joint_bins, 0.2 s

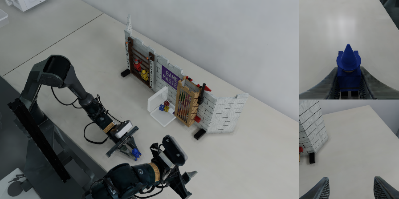R joints -15 32 -42 1 52 -1, 184 -356 292, 79 -21 -57, -26 -97 -1, 55. L joints -54 124 -46 40 -52 -13, 185 -125 32, 6 -90 -42, -100 -7 0, 22. Camera -108 -512 1010, 43 43 -79, 70 -71 -1

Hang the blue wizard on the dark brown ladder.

128 128 128 128 128 128 142 127 128 128 127 130 129 0
